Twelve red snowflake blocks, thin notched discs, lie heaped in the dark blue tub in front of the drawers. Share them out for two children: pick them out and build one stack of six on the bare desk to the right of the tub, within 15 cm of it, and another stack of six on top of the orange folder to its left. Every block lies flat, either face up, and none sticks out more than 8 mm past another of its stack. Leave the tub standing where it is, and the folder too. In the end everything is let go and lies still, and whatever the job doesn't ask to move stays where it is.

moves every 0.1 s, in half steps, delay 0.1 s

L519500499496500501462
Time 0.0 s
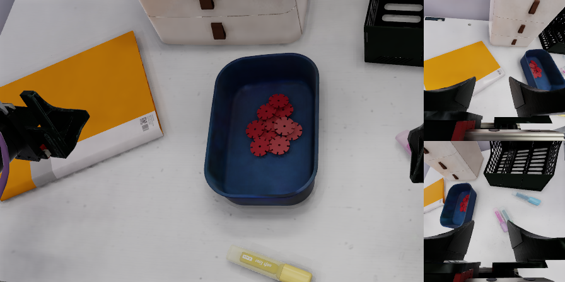C558 R530638321483539591595531505082 L403635346532530590594481472082

L538502498493502504462
L578506496481502509472
L608500498472502513500
L638496504457498520500
L646504504445494527500
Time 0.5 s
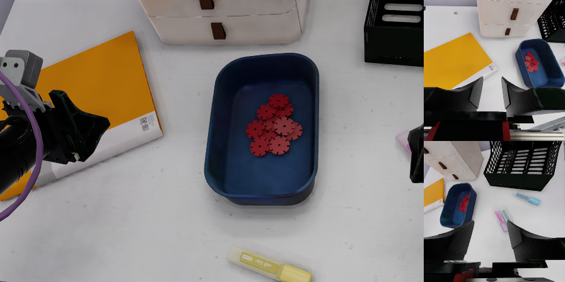C558 R530638321483539591595531505082 L417639344536543583593484468045

L649524499431490535500
L644538489423490541500
L639550477420490545500
L633554465417494546500
L611570455424494544500
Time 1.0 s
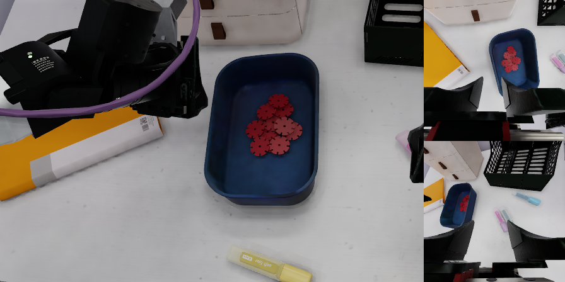C558 R530638321483539591595531505082 L454641347526577558595491469045

L591582448430496539500
L551590441446496533500
L531586446458496524500
L509566453473496518500
L510544470486496507500
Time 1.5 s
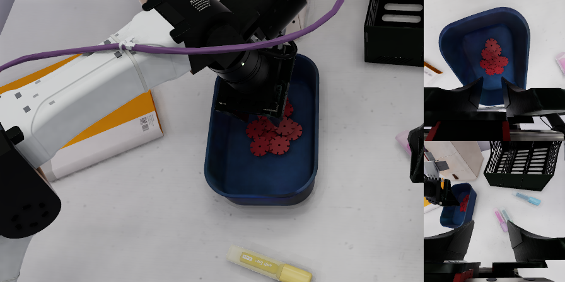C558 R530638321483539591595531505082 L473658344509595529596500471045

L513524481493496502500
L516516486
L514514485
L512512487
L511504490
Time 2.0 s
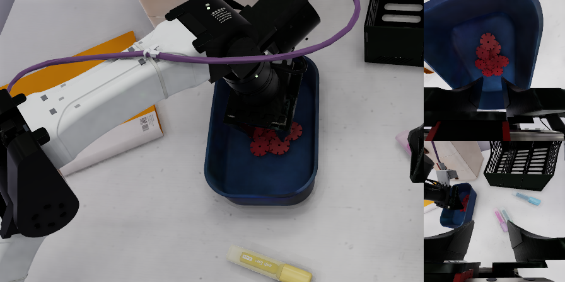C558 R530638321483539591595531505082 L474663342506596526596501472045

L510500492
L508500492
L506500491
L506500493
L505500495
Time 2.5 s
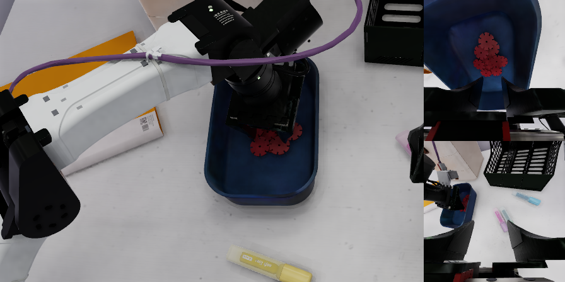C558 R530638321483539591595531505082 L474664341506596526596501473045

L503498497
hold
L498496499
L498496499
hold
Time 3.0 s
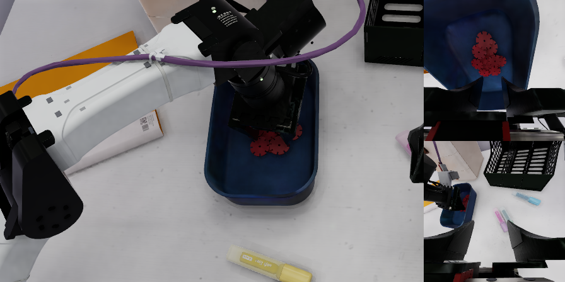C558 R530638321483539591595531505082 L475664341507597525596500473045

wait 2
L498492499
L498484499
L498484506
L496490514502500499500
L496500522506498500500
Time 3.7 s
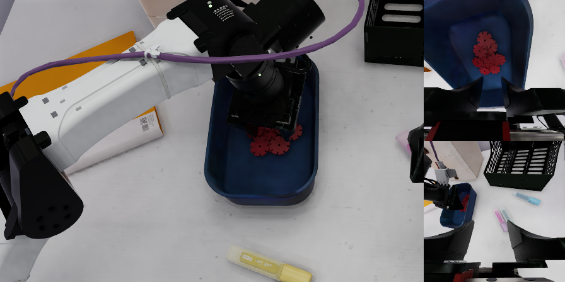C558 R530638321483539591595531505082 L476661341507596526596500473045

L495506528510498503500
L496508538516496502500
L499508549524494502500
L502506554531494500500
L504506555535492501500
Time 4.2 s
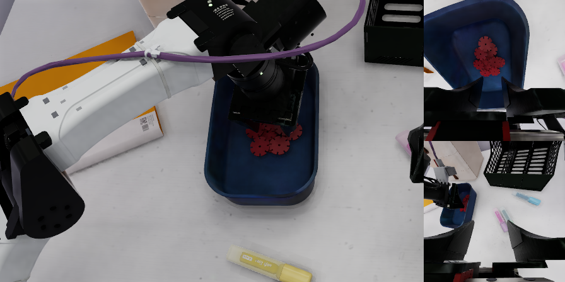C558 R530638321483539591595531505082 L476661344507595530597501474045

L500508556535492501500
L505494557538490498500
L507488558538490496500
L509480558538492496500
L507474560536492495500
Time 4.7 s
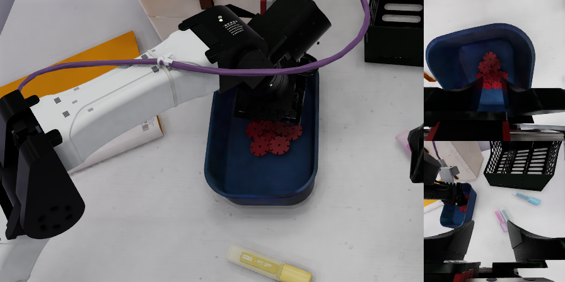C558 R530638321483539591595531505082 L476667350504590543597507478045

L502472561535490495500
L498478555528492497500
L495482548521494497500
L495484542517496498500
L494488538513496499500
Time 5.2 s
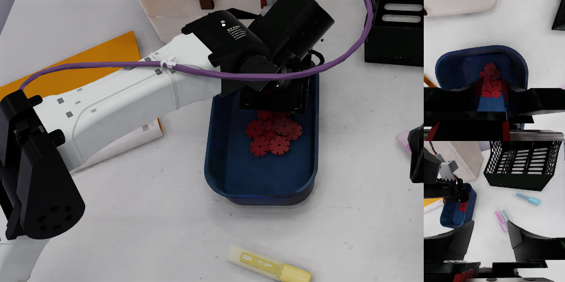C558 R530638321483539591595531505082 L478666356505584553598507481045

L494490531512498501500
L494492529510498501500
L494494529510498501500
L494492529510498501500
L494494529510498501500
L492494529510498501500
L492492529510498501500
L493494527510498501500
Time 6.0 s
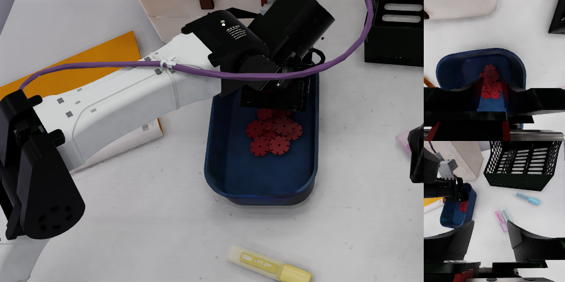C558 R530638321483539591595531505082 L479666357505583555598506481045

L492496521508498502500
L495498511
hold
L499502496
L499504496
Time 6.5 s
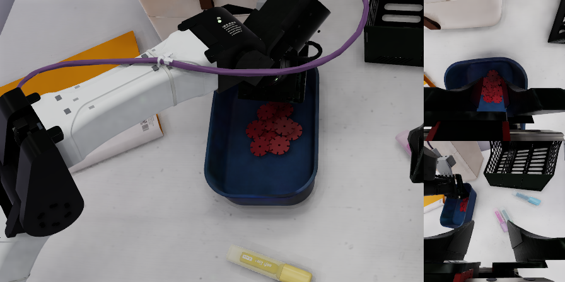C558 R530638321483539591595531505082 L478665361504581559598507483045

L500504494
L500504494
L500504494
L499504496
L499504496
L499504496
L499504496
L502512494497500505500
L506518493497502512500
L506522493497502512500
L503518497500500508500
L502504494
L503500495
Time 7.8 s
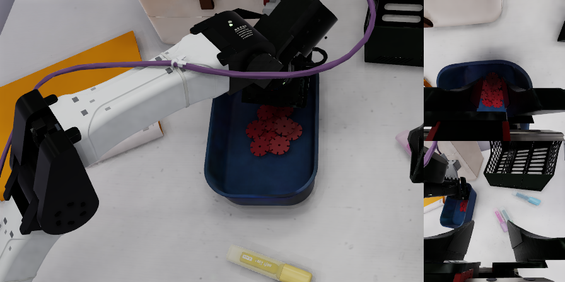C558 R530638321483539591595531505082 L478669361501582557598511483045

L503500495
L504502493
L504500493
L504500493
L504500493
L504502493
L504502493
L502502494
hold
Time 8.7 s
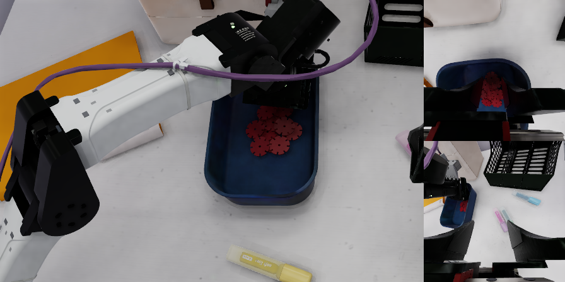C558 R530638321483539591595531505082 L478669360501581558598512482045

hold
L498502501
hold
L498502501498500499478
L498500501498500499478
L498500501498500499484
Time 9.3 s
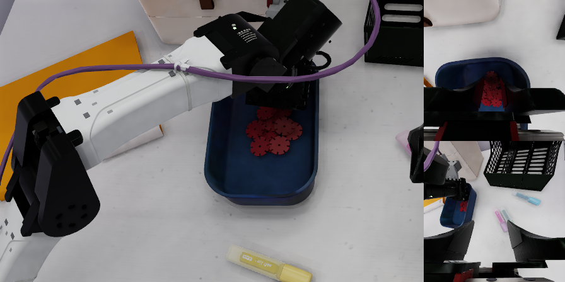C558 R530638321483539591595531505082 L478669360500581558598512482034

L498500501498500499493
L499500502498500499493
L500500500498500499493
hold
hold
hold
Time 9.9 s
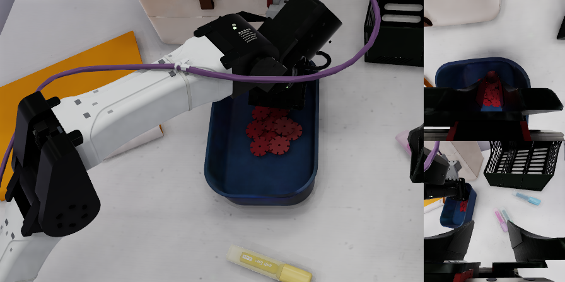C558 R530638321483539591595531505082 L478669360500581558598512482030

hold
L502498499
L502494499
R491500504499498498460 L502488499
R480500507499494496460 L502482499
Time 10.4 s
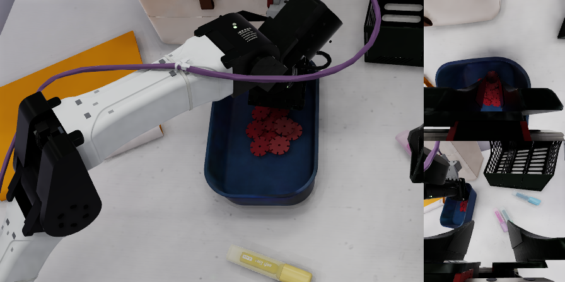C558 R530638321483539591595531505077 L478669360500582558598513482030

R461502514496488491470 L504464501503500495490
R447502521493482486500 L505446503506502491490
R435500528492472477500 L500402506510502486490
R430492537492466469500 L495358511513502483490
R425490540492460461500 L452328508513506483490
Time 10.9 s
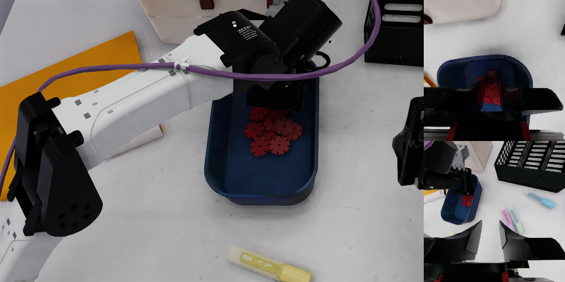C558 R519641323473545585595526516042 L477668359499583556597514481030

R423496540491456456500 L413308508513508483490
R424502536490450454500 L359342508511510482490
R427506534488448451500 L333386511511510482490
R425508532486444451500 L326440509511514480490
R422508529485442448500 L337466512514518479490
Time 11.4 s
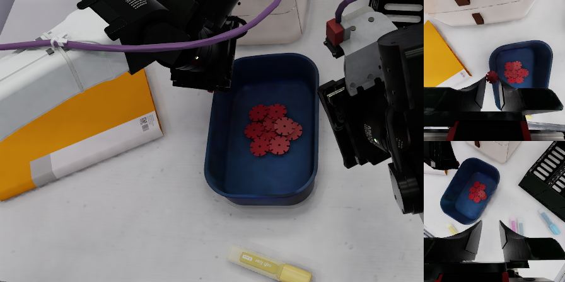C558 R502642330460560569589507546042 L453647357502583555597511479030

R420512526484442450500 L347470513517520476490
R423516523484442450500 L353462517522522473490
R427526518484444452500 L353456517524522473490
R429532516482444452500 L351458516525524476490
R437544512483450456500 L364476513524524480490
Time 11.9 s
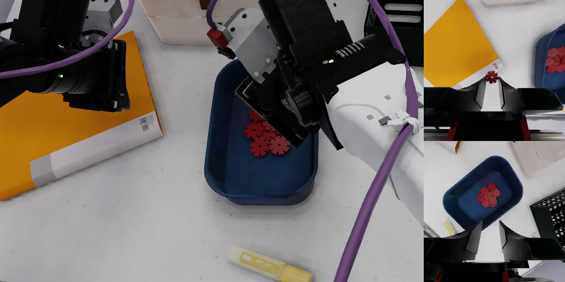C558 R484645336457577546565491575042 L414647356510583554597503477030

R441552511484452459500 L375496510521526483490
R457562505486462465500 L411522507518524488490
R466562503491470473500 L440540509517522490490
R480554505494482482500 L476540512519522493490
R485544508499492489500 L496534515520520493490
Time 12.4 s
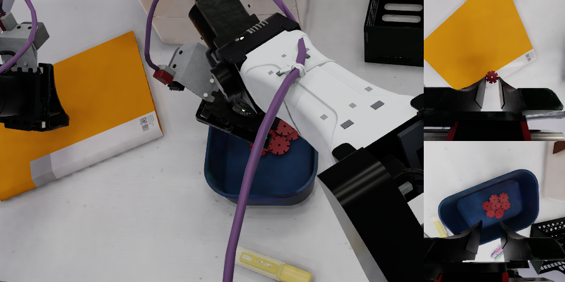C558 R473657339464589528542488590042 L389654354517582554597497474030

R487530511502496494500 L504518522522514494490
R484522514 L502514523520510495490
R482516512 L503506521516506496490
R481514507 L503498519514506495490
R486510505 L504494516514504495490
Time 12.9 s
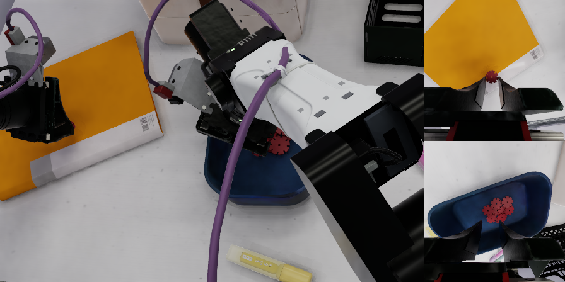C558 R472663339467591526539488591042 L388659355521580556595497469030

R491506502 L505492512512504495490
R494504500 L505494512512504495490
R496504501 L504494509509504496490
R496504499 L504494507509502496490
R496504499 L502490507509502498490
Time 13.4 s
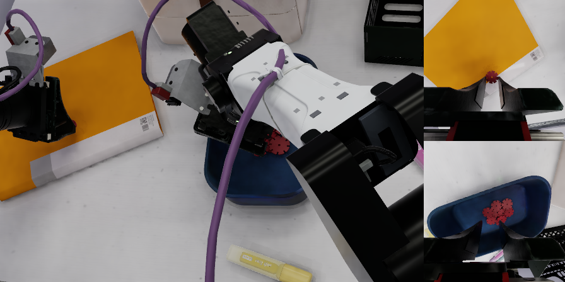C558 R471664340466590527539487591042 L388660356523578558595497467030

R496504499 L503492505507502498490
R496504499 L501490504
L501488504
L499490502
L500494500
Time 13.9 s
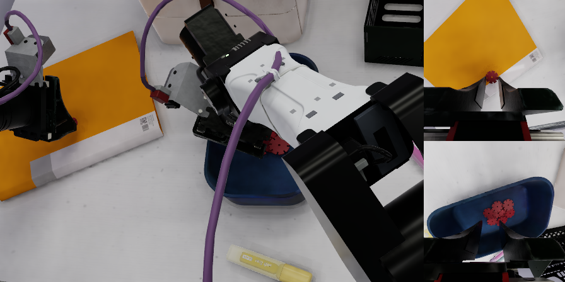C558 R470665339467591527538487592042 L388659357524576560594496466030

hold
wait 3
R493508504500498500500 L508510510
R486516507501496498500 L515518523
R488526505 L519526536
R490528506 L519534546
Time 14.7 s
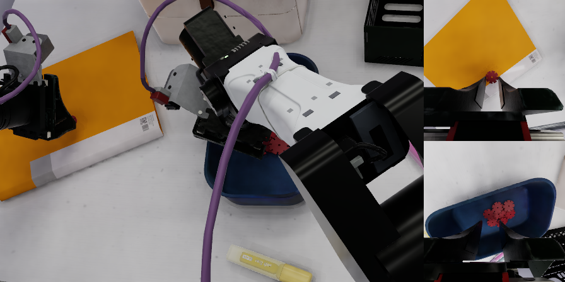C558 R470667340467591526537487592042 L389660358524576560594497466030

R495524505 L517522544
R499524504 L515504537
R502526499 L509494529506498502490
R505528495 L508494525
R506522493 L509502521
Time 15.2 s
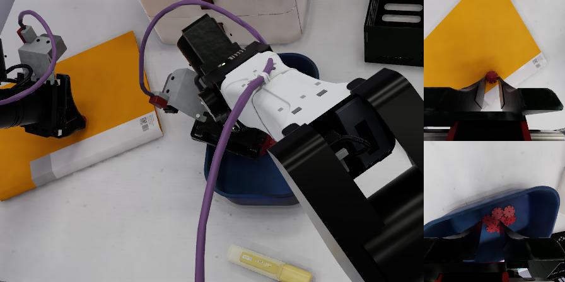C558 R468670341466590527537486592042 L390664361525577559594496465030

R506518493 L507508520
R506514491 L506512516
R506514491 L503514513
R509514490 L502510509
R509514490 L502510507
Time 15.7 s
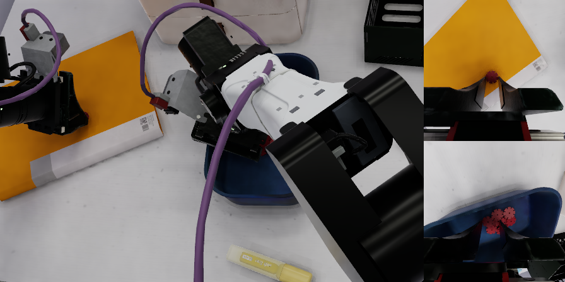C558 R468671342466590528537486592042 L390664362525576560594497465030

R507512489 L503510505
R505506495 L501510502
R503504495 L501510502
R503504495 L502512501
R503504495 L502510501
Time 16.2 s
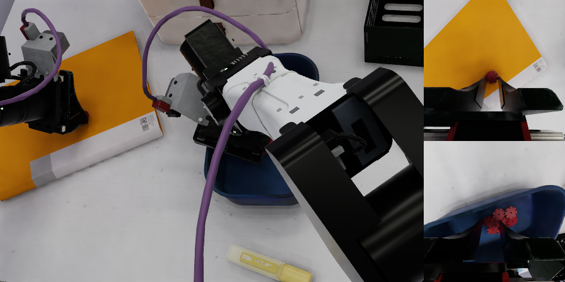C558 R468671341467590527537486592042 L390665363524576560594497465030

R503504495 L501506502
R503504497
R503504497
R503504497 L499496502
R503504497
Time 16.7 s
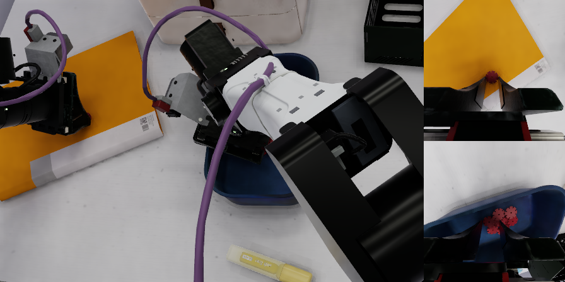C558 R468671341467590527537486592042 L391666363524577560594497466030

R503504495
R503504497
R503504495
R503504497
R503504497
R503504497499500498480 L501498502500500500514
R503504497499500498480 L500498500500500500511
R505504497501500498486 L500500500500500500509
R504502499501500498493
R502502499500500500493
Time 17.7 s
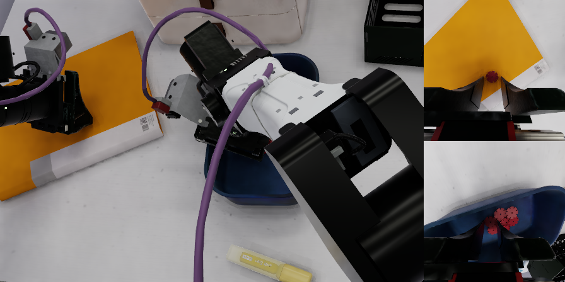C558 R468672340467590527536486592030 L391666363524576560594498466041

R503502497498500499493
R503502497
R502502499
R502502499
R504502499
R504502499
R502502499
hold
hold
R502502499
R502502499
R502502499
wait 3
R501500496 L501496498
R501496498 L501490498
R501490498 L501472498498500499506
R502484499 L501454498498498499506
R500466500502506501490 L502410501496496501505
R499452502501510502490 L505372503496496501500
R499412504501526504490 L544356491491494504500
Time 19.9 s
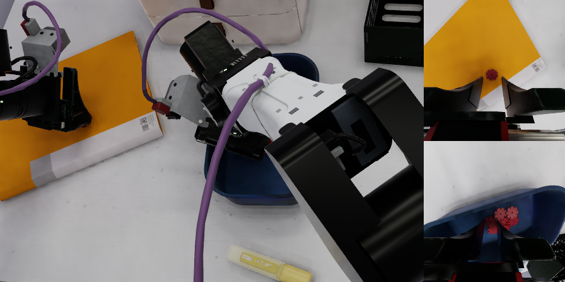C558 R469672340467591526536487592030 L391661364523578558594497467046

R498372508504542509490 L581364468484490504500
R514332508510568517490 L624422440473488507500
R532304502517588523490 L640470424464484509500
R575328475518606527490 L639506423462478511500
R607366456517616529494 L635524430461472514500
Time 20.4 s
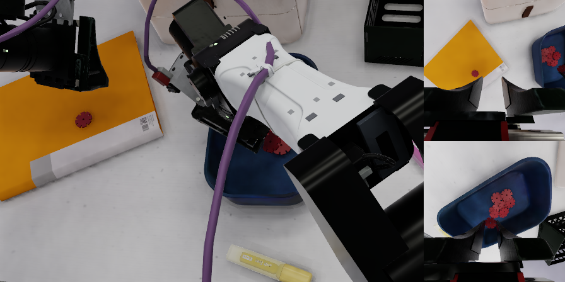C558 R473657337477592530560489579024 L415639361524581554594496465046

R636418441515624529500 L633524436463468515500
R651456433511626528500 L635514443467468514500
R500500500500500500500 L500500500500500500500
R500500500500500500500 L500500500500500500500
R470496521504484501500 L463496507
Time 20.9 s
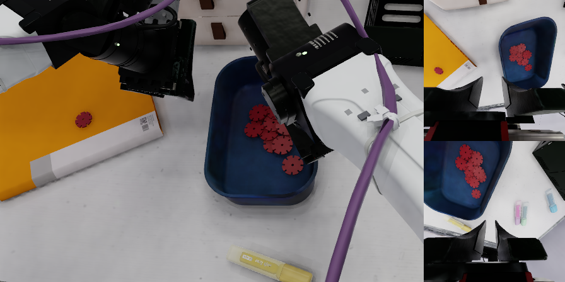C558 R494649326492592539592491539022 L442643351518590540595495470046

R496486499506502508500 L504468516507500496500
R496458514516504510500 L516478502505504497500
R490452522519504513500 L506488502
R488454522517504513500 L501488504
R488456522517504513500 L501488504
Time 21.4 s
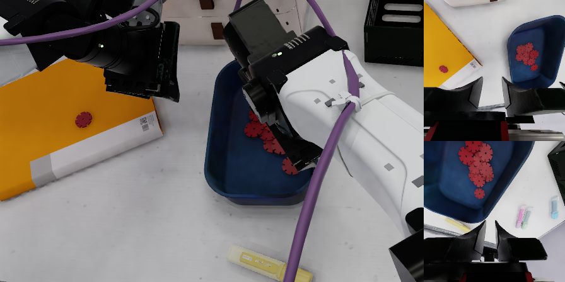C558 R493653324493594534589491544022 L439643352517589542596495471046

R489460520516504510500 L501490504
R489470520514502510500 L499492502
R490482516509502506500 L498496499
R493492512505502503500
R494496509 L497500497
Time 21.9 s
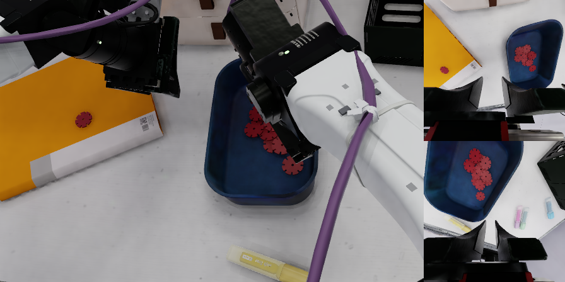C558 R492648326490591540590491543022 L439641353518589543596494471046

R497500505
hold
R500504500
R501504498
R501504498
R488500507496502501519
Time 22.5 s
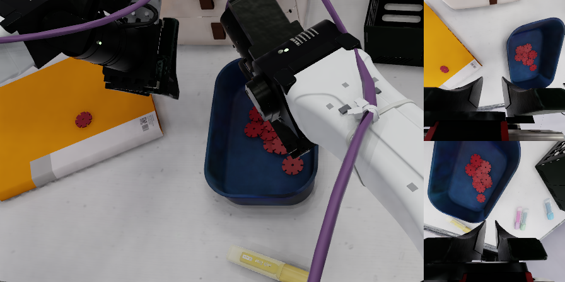C558 R492647327489590542590492542022 L439641353518589542596495471046

R476496514494506500519
R454506533487520503514
R442526540477536502500
R448570534466550503500
R461604521460560504500
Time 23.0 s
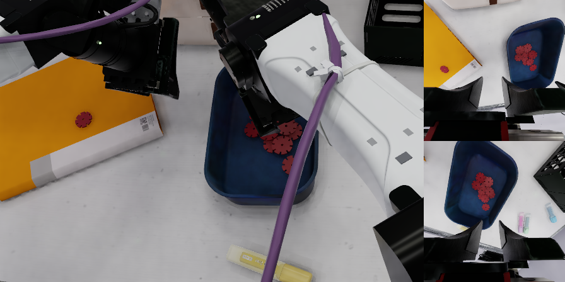C558 R483646337488590541594497533041 L439641353518589542596495471046

R485614502463558500500
R491604494467550499500
R490578491479532501500
R488556493487520501500
R489540493494510500500
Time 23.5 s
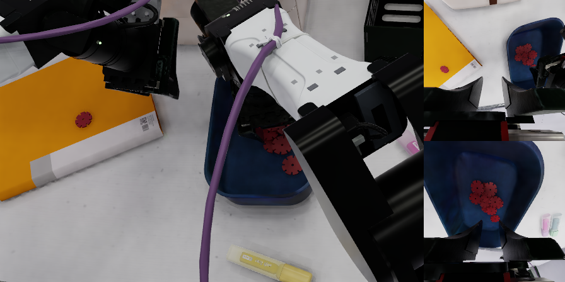C558 R478663340497596527600502505041 L439641353518589542596495471046

R493536494494504498500
R498530493494502498500
R501528488493500496500
R504524486493500496500
R504522486493500496500
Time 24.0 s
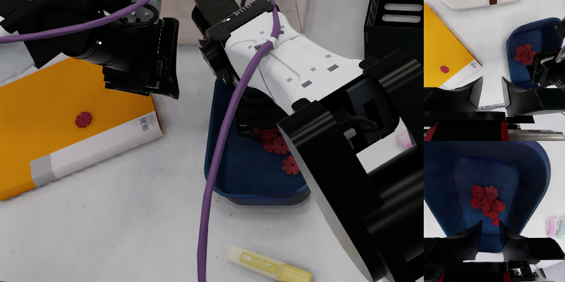C558 R477666341496596527600503502041 L439641353518589542596495471046

R504522485493500496500
R504522485493500496500
R504520485493500496500
R504518486493498496500
R504514486495498497500
R503508488
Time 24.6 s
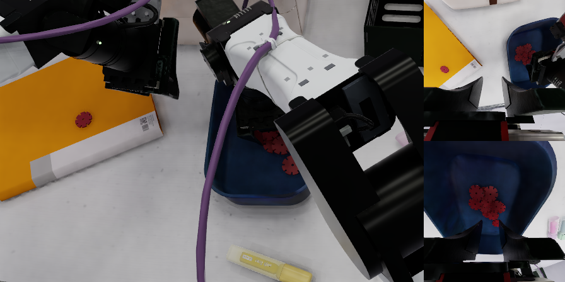C558 R477668341497597526600503501041 L439641353518589542596495471046

R503502490
R501498496
hold
R502496499
R502496499
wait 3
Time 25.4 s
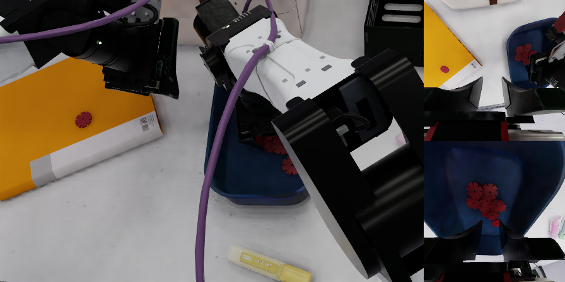C558 R477669339498597524600502501041 L439641353518589542596495471046

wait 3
R507500512499520502500
R513502520499542502500
R513502522499540502500
R509504521501530502500
R509512521502518501500
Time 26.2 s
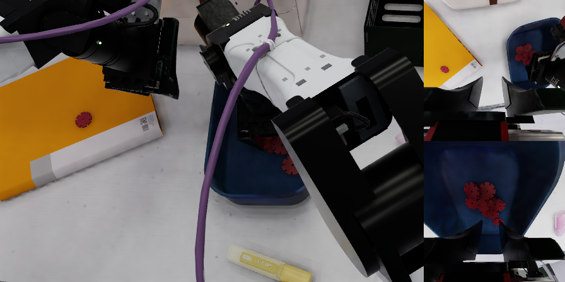C558 R477669339499597523600503491041 L439641353518589542596495471046

R508518517502512499500
R506522516502510499500
R506528516502508499500
R506528516502508499500
R507528514502508499500
